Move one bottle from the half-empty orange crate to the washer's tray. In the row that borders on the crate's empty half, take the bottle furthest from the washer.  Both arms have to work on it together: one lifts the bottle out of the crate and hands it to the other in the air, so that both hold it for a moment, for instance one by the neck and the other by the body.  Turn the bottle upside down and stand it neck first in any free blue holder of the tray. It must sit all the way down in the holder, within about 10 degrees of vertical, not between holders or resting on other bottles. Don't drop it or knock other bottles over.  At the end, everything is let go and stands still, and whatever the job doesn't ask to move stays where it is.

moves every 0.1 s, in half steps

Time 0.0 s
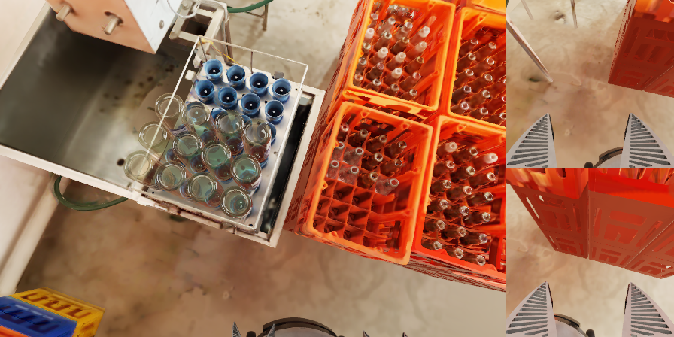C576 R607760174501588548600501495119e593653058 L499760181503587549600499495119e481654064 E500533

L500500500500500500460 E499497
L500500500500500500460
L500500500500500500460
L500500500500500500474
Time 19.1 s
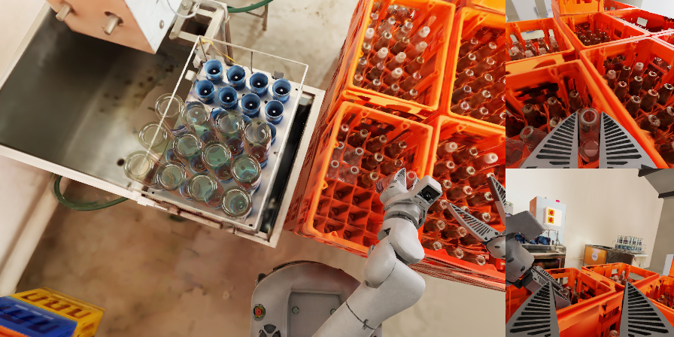C576 R634675280448507585585489552109e638652135 L612697295550565558576499435033e512641187 E500533

R487500513 L498460508
R485500513504500498500 L496460508502500498490
R487500513 L496464508e490496509
R487500513502500496500 L496468506
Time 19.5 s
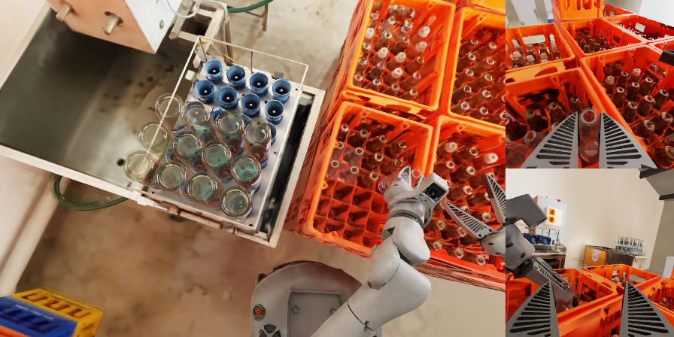C576 R632675282448506585584487552109e637653137 L612691295550564558576499435033e511640188 E500533

R485500515 L493466510502498498490
R483500515504500498500 L496462508
R483502515504500498500 L492462508
R483502515 L494462508502500498490
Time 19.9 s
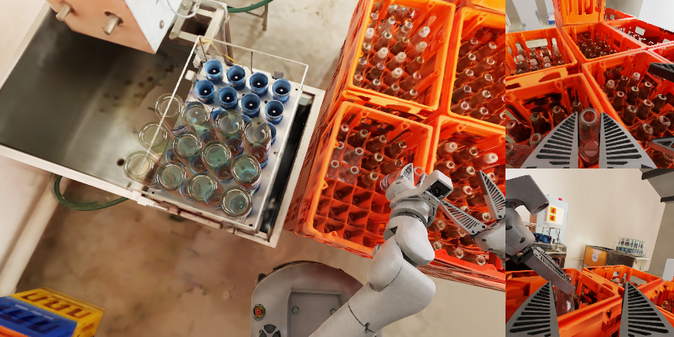C576 R629676284448506585584485552109e635653138 L611686296551564558576498435033e511639189 E500533

R483500517502500496500 L494460508
R483500515 L494462508
R485498513504500498500 L496466506502500496490
R483498515 L496466508
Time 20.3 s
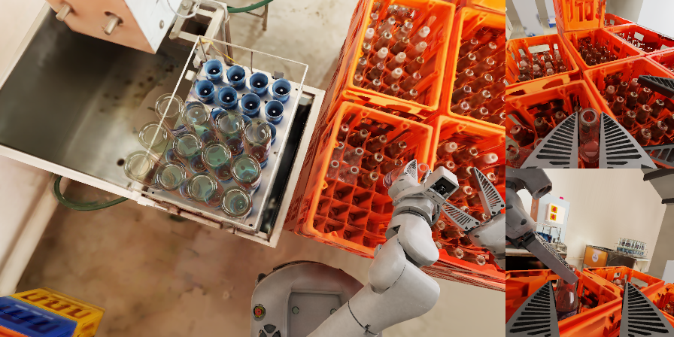C576 R626676286448506585584482552109e634653140 L610680297552562559576498435033e510639190 E500533

R483500519504500496500 L494466508502500496490
R483500521 L493466510502500496490
R483500521 L493462512
R481500521504500498500 L493464510502500496490
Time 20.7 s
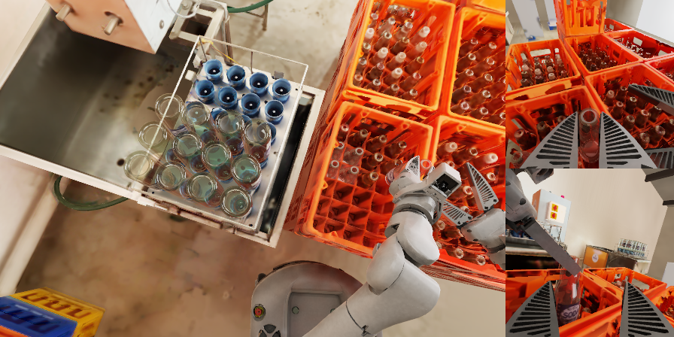C576 R622677290448506585583480552109e633653142 L609674298553561559576497435033e509638191 E500533

R481500521 L493462510502500494490e485494511
R481498521504500496500 L493464510502500494490e485494511
R485498517 L487468515
R485498519 L489468515504498496490
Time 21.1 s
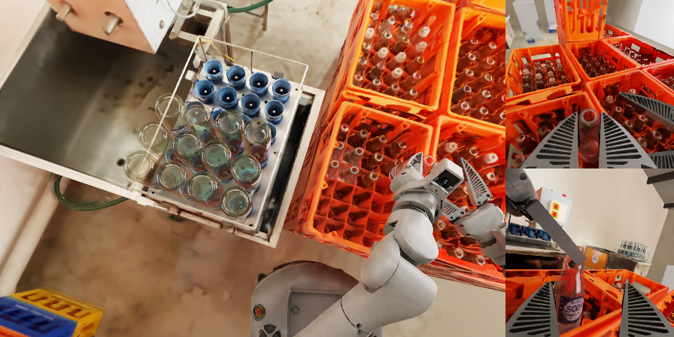C576 R619677293448505585583478551109e631653145 L608669299555559559576495435033e508637192 E500533

R483500523 L491464515504498494490
R483498527 L491464517504498494490
R483496527502500498500 L495466514504500494490
R483496525 L493464514504500494490e480492509
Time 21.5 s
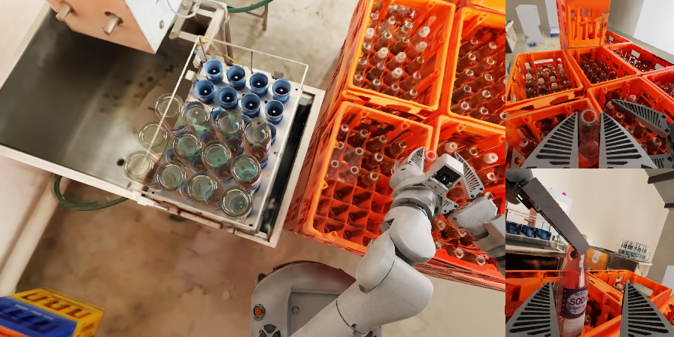C576 R616678297448505585583477551109e630653149 L607664300557556560576493435033e506637193 E500533

R483498525 L491460517504500492490e479492511
R483498525502500498500 L485460523506498494490
R485498523 L489464519506498494490
R485496523 L497466514504500494490
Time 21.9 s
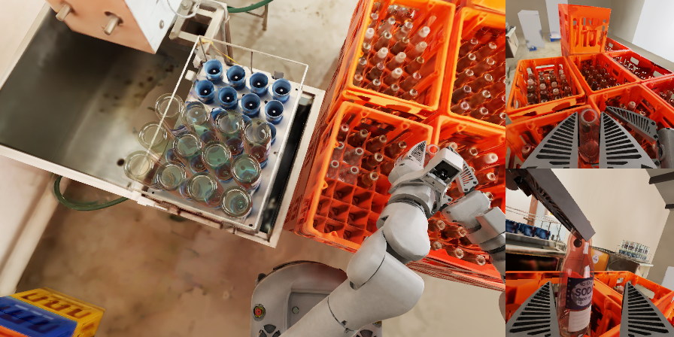C576 R613678301448506586582476551109e629652152 L606659302559553562576492435033e504636193 E500533

R487498523 L495468514504500494490
R487496521 L495470514504500494490
R489496519 L495472512504500494490
R489496519 L495472510
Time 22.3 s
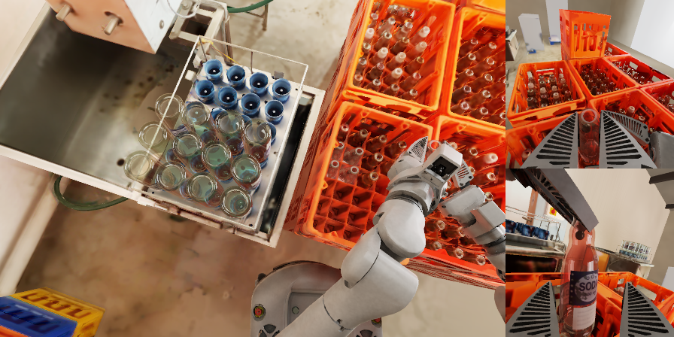C576 R611678304448506586582476551109e628652156 L605655304560550562575490435033e502636194 E500533

R491498517 L495474510e485490511
R491498515 L497476510502500496490e483490511
R491498513 L491480515
R493496512 L495480512504500496490
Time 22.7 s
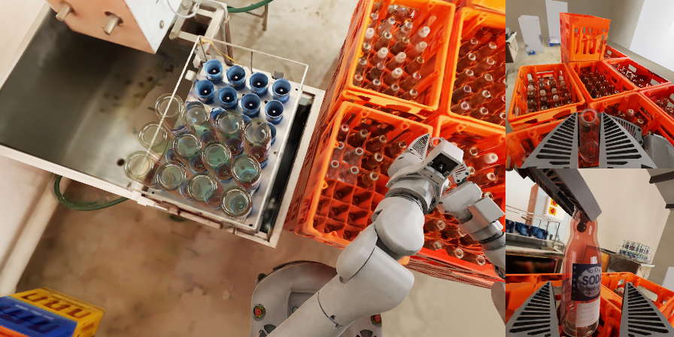C576 R610678307448505586582476551109e627651158 L604653305561549562575489435033e500635195 E500533

R493496512 L495480510
R493498512 L495482510
R493498510 L496484508
R494498508 L496484508502500496490
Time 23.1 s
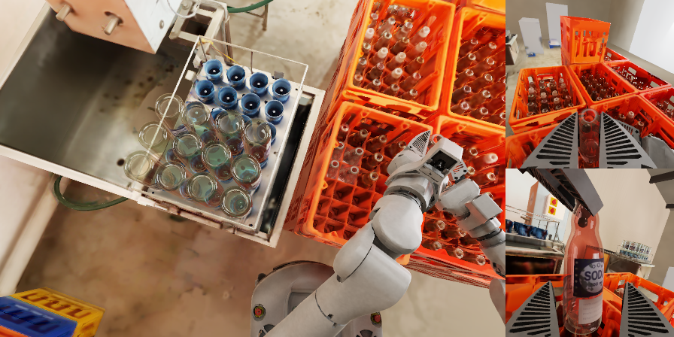C576 R609678308449505586583476551109e627651159 L604651306562548562575489435033e500634195 E500533

R494498508 L496486506
R494498508 L498486506
R494496508 L498486506e484492507
R494496506 L498486506e482492507
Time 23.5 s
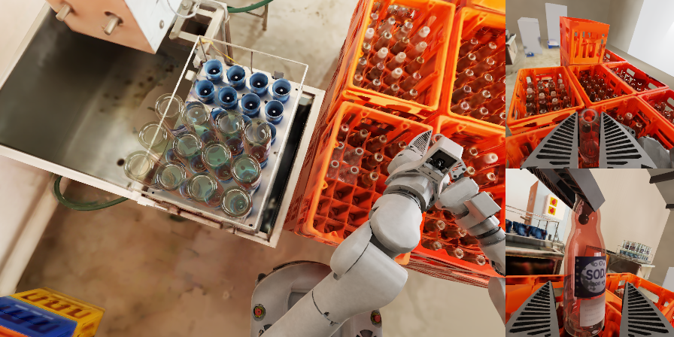C576 R609678309448505586582476551109e627651161 L604650306563547562574487434033e498634196 E500533

R494498506 L493486512504498500490
R496500506 L496486508
R496498506 L500486504
R494498506 L500486504502500496490
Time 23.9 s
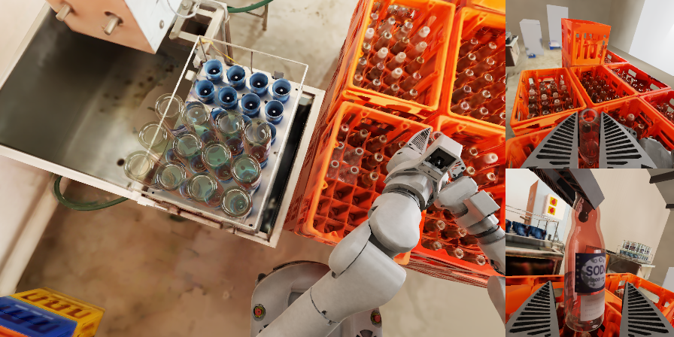C576 R608678310449505586583476551109e626650161 L603649307562547563575488435033e497633196 E500533

R494498508 L498486506e484494505
R494498508 L496486506e482492507
R494498506 L493488510
R496498506 L496486508
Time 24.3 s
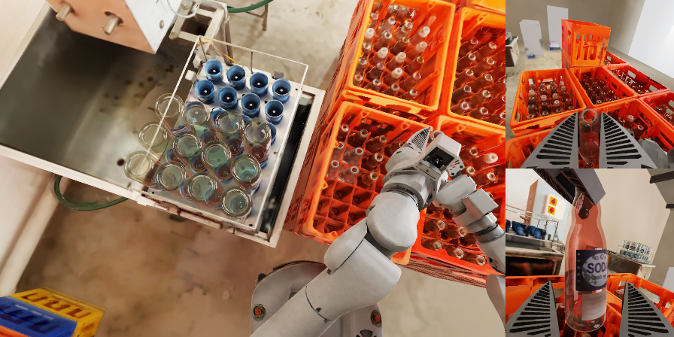C576 R608679311449505586583476551109e626650162 L603648307563546563575487435033e495632197 E500533

R496498504 L500488506
R496496504 L500492506
R496498502 L500492504
L500490504
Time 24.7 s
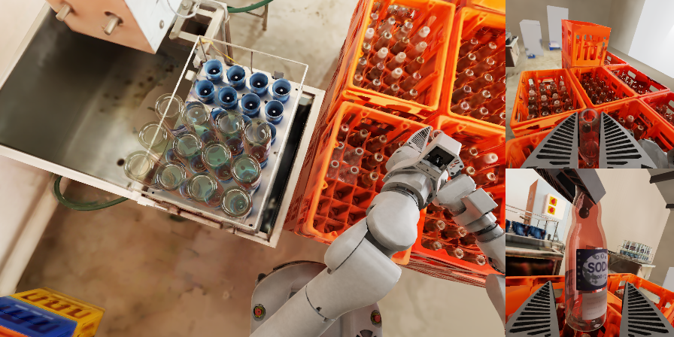C576 R607679311449505586583476551109e626650162 L603648307563546563575487435033e495632197 E500533

R498498502 L500490504
R498496502 L500492504
L500494502
hold
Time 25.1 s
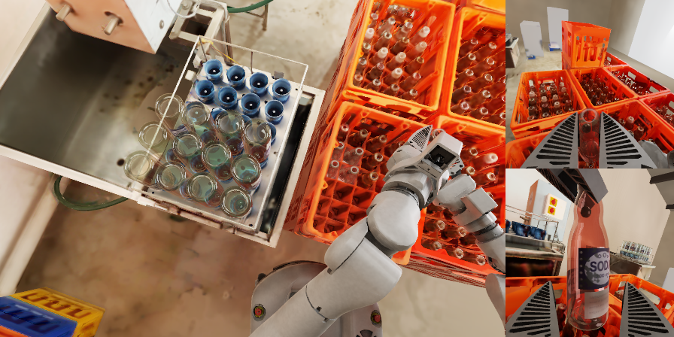C576 R607678311448505586582476551109e626650163 L603647307563545563575487435033e495632197 E500533

hold
hold
hold
R500502500500500500460
R500502500500500500460
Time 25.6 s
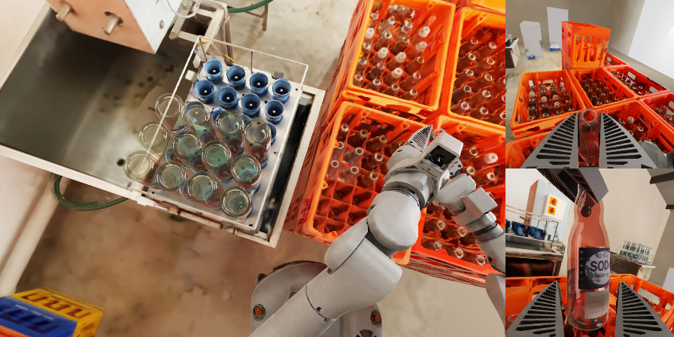C576 R607678311448505586582476551078e626650163 L603647307563545563575487435033e495632197 E500533

R500500500500500500460
R500500500500500500460
R500500500500500500460
R500500500500500500460
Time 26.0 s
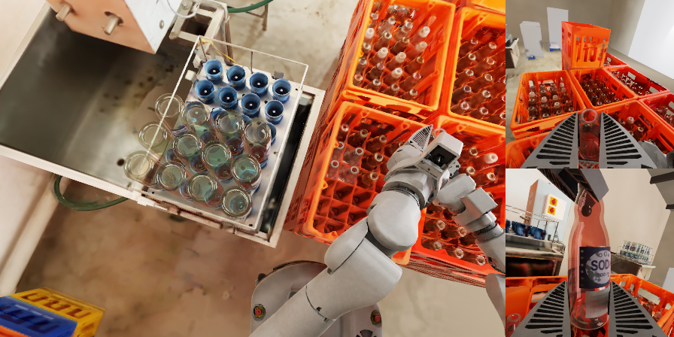C576 R607678311448505586582476551064e626650163 L603647307563545563575487435033e495632197 E500533

R500500500500500500460
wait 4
L500502500500500500538
L500502500502500500538
L500502500500500500534
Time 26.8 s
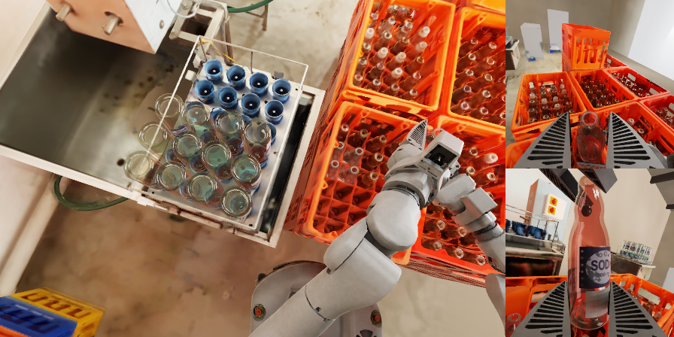C576 R607678311448505586582476551064e626650163 L603646308563544564575487435064e495632197 E500533

L500508498500500500508
L500508496
L500506498
hold
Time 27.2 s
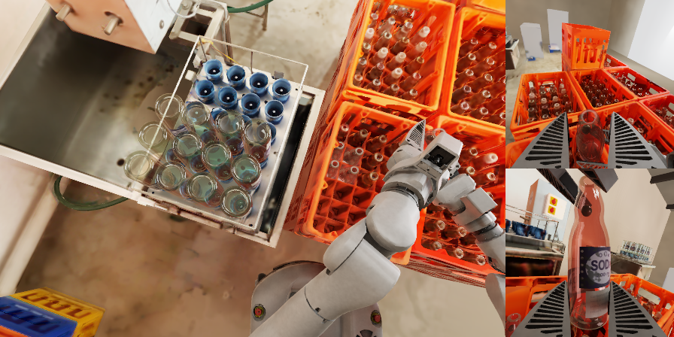C576 R607678311448505586582476551064e626650163 L603646308563544564575487435068e495633197 E500533

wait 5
L500506498e504504498
L499518490500498500500e505516484
L501534478500496498500e508534464
L498550466500494496500e511550441
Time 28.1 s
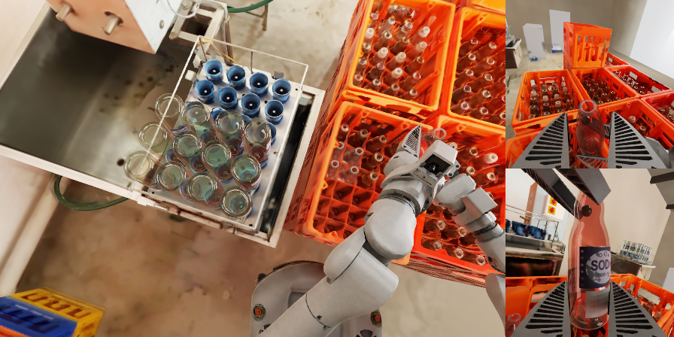C576 R607678311448505586582476551064e626650163 L602651305562544565576488436068e496637191 E500533

L495564452500492494500e514560417
L487570443500488492500e515566395
L478574431500486492500e516566377
L466574422500484494500e517558361
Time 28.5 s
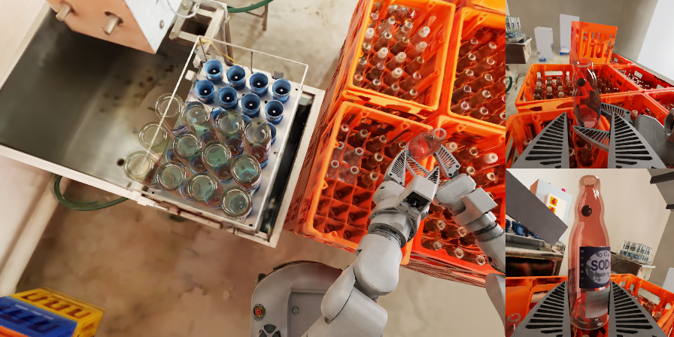C576 R607678311448505586582476551064e626650163 L598664295557540571581487442068e499648171 E500533

L453572414500482496500e518548347
L441566409500480498500e518534339
L429562406498480500500e517518335
L417554406498480504500e519502337
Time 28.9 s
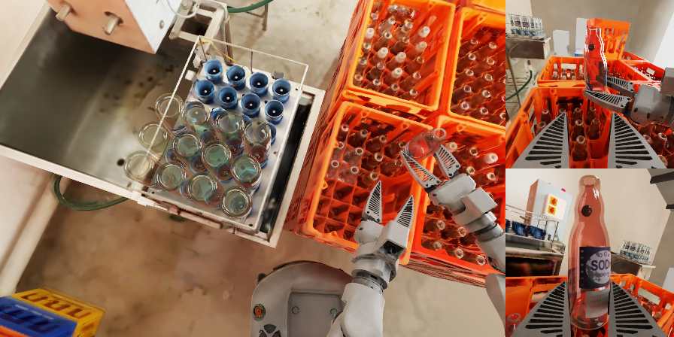C576 R607678311448505586582476551064e626650163 L586675278547539579588489453068e502654141 E500533

L411546409496480506500e518486343
L409540411496480508500e516474355
L409534417497482510500e515466369
L418528424497484510500e514462387
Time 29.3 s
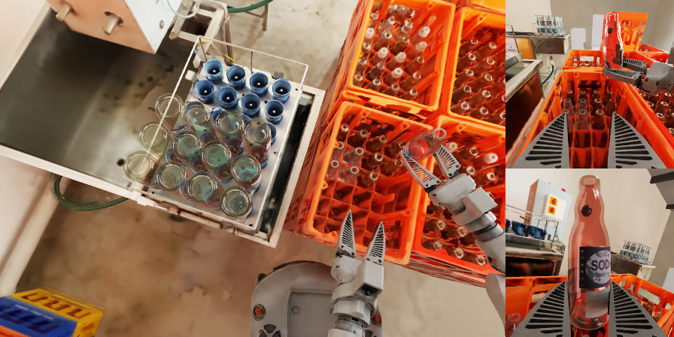C576 R607678311448505586582476551064e626650163 L568681262534543584593495465068e505650115 E500533

L429520438497488510500e511462409
L445514453496490508500e509470435
L464508472498494504500e506480462
L483504489e503492484
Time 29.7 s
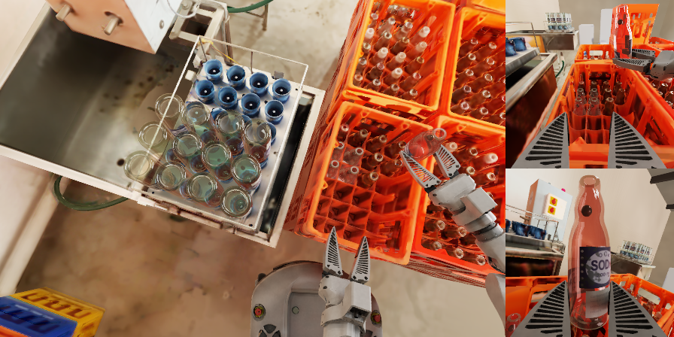C576 R607678311448505586582476551064e626650163 L560683254528545585595499469068e506645103 E500533

L492502498
L492500502
L492500502
L494500502
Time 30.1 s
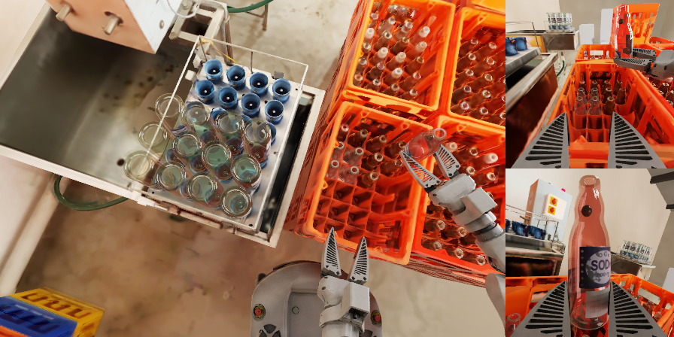C576 R607678311448505586582476551064e626650163 L559683254527545585595499470068e506644102 E500533

hold
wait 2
R496500502502498498490e500498504
R486496505502496494490e502498508
R470490510503492486490e505496510
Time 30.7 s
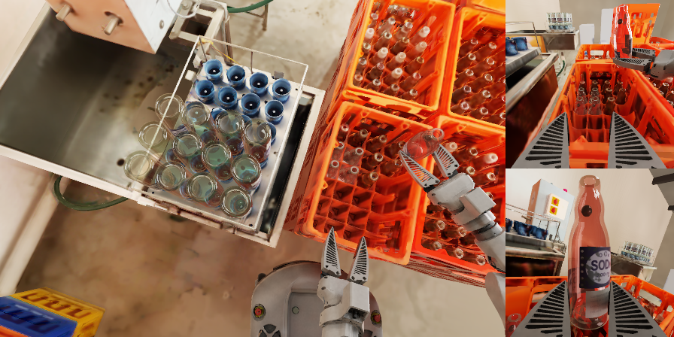C576 R605678312447506585581473553064e626650164 L559683254527545585595499470068e506644102 E500533

R457486514507488476490e507494514
R447482521510486467490e509492522
R441476525512486461490e509490524
R439472527516484455490e511488525
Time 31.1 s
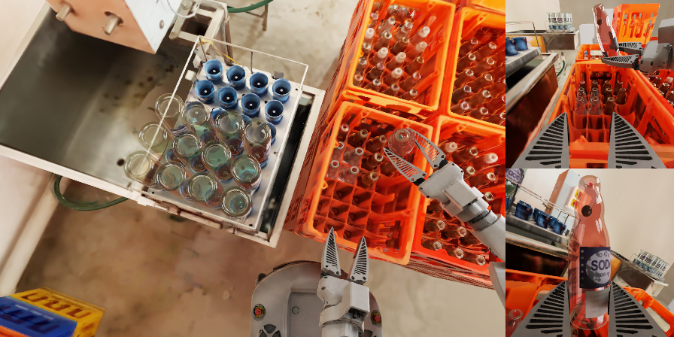C576 R593676315441514579566452558064e628648167 L559683254527545585595499470068e506644102 E500533

R439470529517482451490e516486531
R444468531521482445490e518482533
R450462535527484440490e518482533
R456458538531486438490e520480535
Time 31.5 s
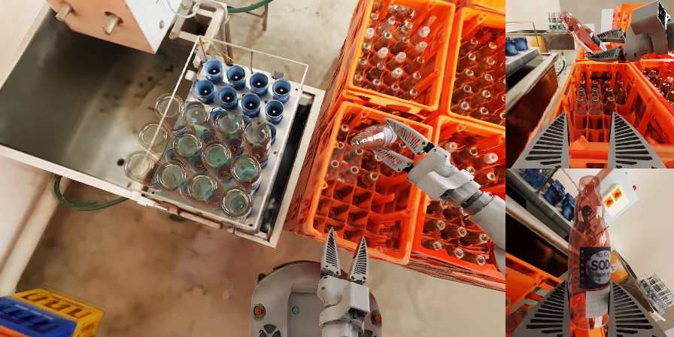C576 R580671319438527574533423555064e631645173 L559683254527545585595499470068e506644102 E500533

R462452540535486436490e522476537
R470444544539486434490e524474537
R476434545543488434490e524472537
R480422545547488435490e526472537
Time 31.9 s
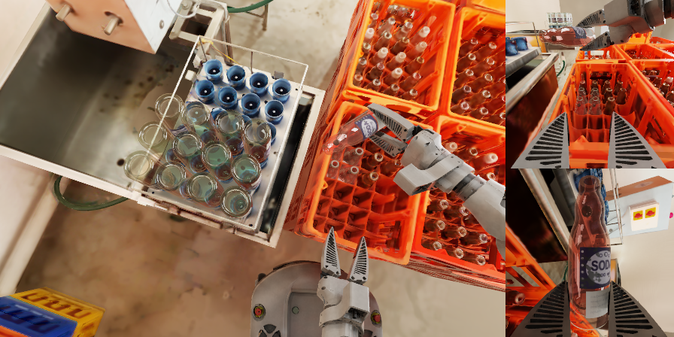C576 R572662326444534576487406533064e635641179 L559683254527545585595499470068e506644102 E500533

R482412543549488435490e528470535
R482404541553488437490e528468533
R480392535555488439490e528468531
R477390527555488443490e530468528
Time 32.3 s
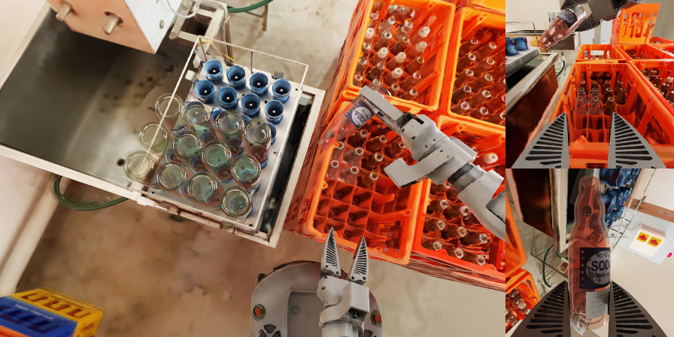C576 R566646332451529582445417497064e640635185 L559683254527545585595499470068e506644102 E500533

R471386520555488447490e529468526
R466388510555488449490e529468524
R462390500554486453490e529468522
R460394492552486455490e527468519
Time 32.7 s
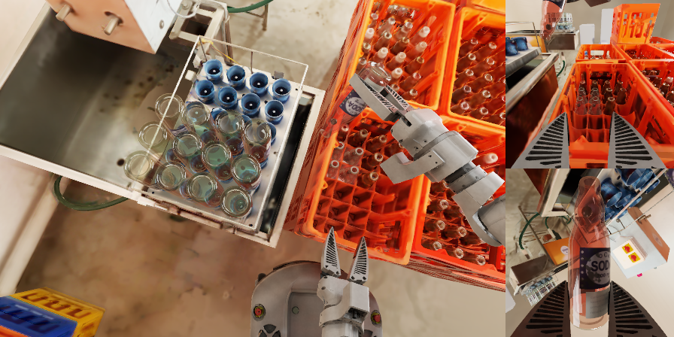C576 R557628331450516585422448464064e645630189 L559683254527545585595499470068e506644102 E500533

R459404484548488459490e525470517
R457414478544488466490e525472513
R461424474540488470490e523474511
R467434474537488474490e520478509
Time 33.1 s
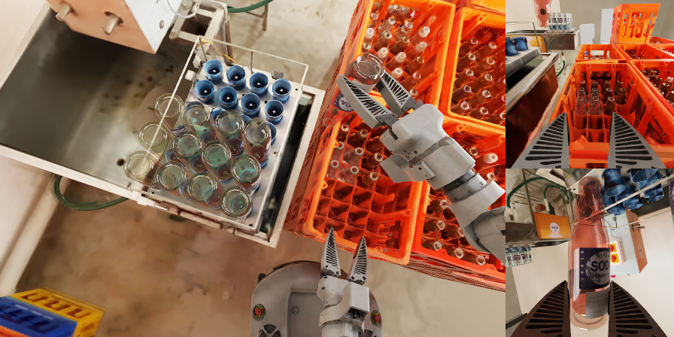C576 R547615326444505583418480446064e650625191 L559683254527545585595499470068e506644102 E500533

R471446476531490478490e516480507
R477456479525492483490e512484507
R483464485517494487490e510488505
R492474492512496493490e506492504
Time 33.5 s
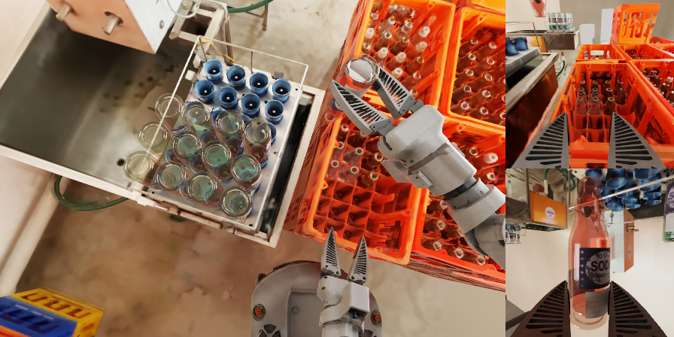C576 R542609321440501580420497440064e652622192 L559683254527545585595499470068e506644102 E500533

R498486498506500496490e504496502
R502490502
R504490504
R504490504
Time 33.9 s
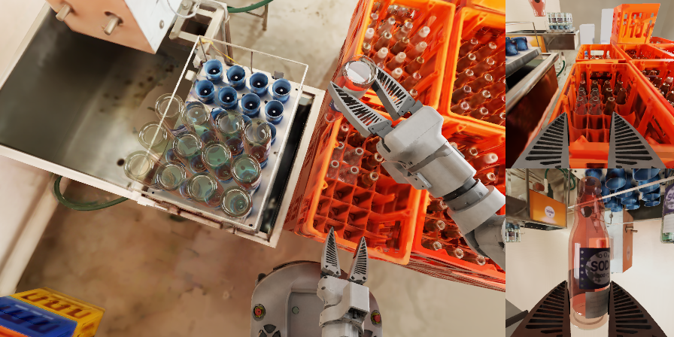C576 R542609321440501580420498440064e652622192 L559683254527545585595499470068e506644102 E500533

R504490504
R504492504
R502492502
R502494502
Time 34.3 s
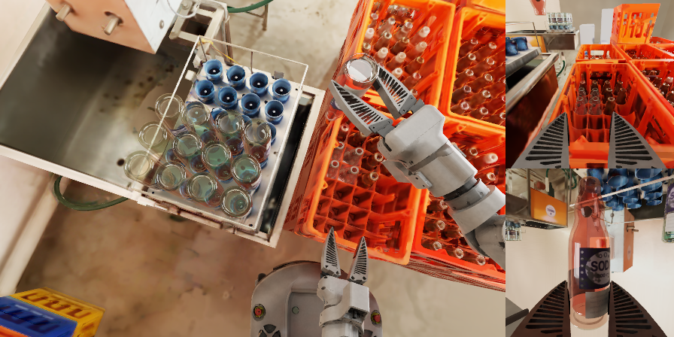C576 R542608321440500580420499440064e652622192 L559683254527545585595499470068e506644102 E500533

R502496502
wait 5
R488500505
R478500509
R468500508
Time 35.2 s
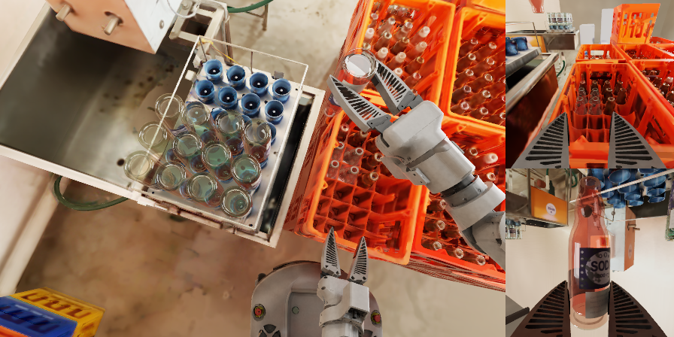C576 R541606323441499581419499441064e650622194 L559683254527545585595499470068e507644102 E500533

R464504508
R464504508
R464506508
R468506508
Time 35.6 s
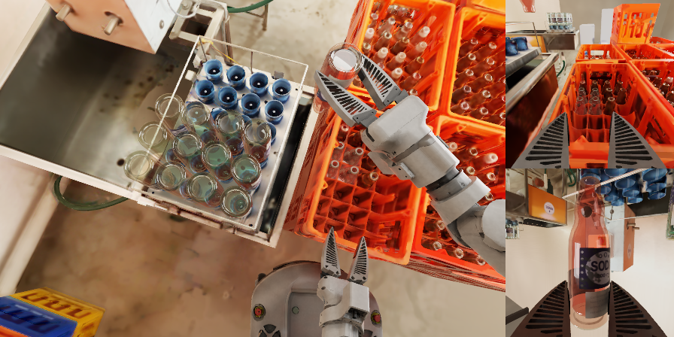C576 R535606325441499580420499441064e645622196 L559683254527545585595499470068e506644102 E500533

R468506508
R468504508
R464504508
R464504508
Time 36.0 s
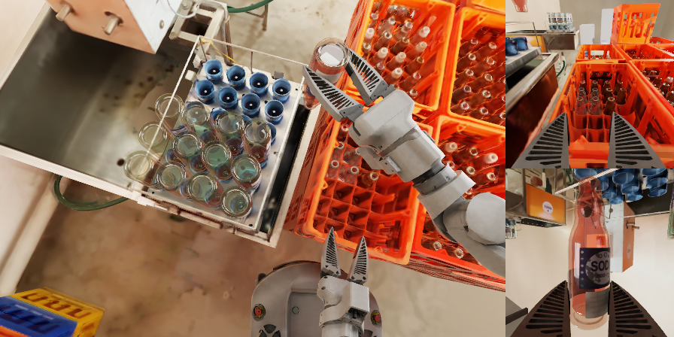C576 R530606327441499581419499441064e640621199 L559683254527545585595499470068e506644102 E500533

R464506506
R466506508
R468504506
R466502506
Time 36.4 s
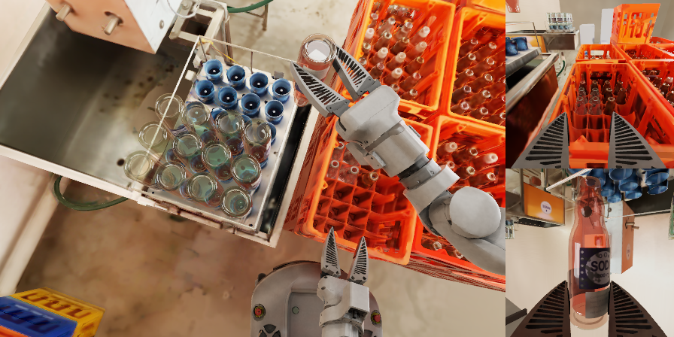C576 R524606329441500581419499441064e635621201 L559683254527545585595499470068e507644102 E500533

R464504506
R464506508
R464504506
R464504506
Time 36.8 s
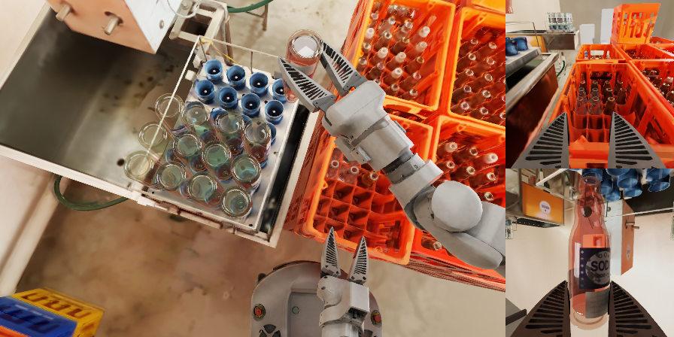C576 R519607332441500581419499441064e629620202 L559683254527545585595499470068e506644102 E500533

R462504506
R464504504
R472514499
R478524497
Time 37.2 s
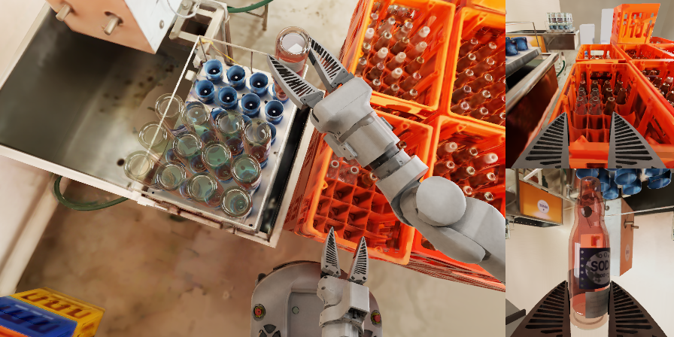C576 R515607334441499581419500441064e624619203 L559683254527545585595499470068e506644102 E500533

R482534499
R482538497
R482538497
R482538497
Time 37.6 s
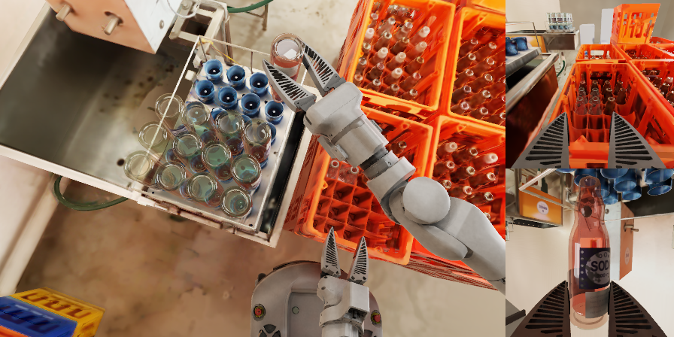C576 R513613335441499581419500441064e621621202 L559683254527545585595499470068e506644102 E500533

R484532495
R488532493
R490534493
R492540494
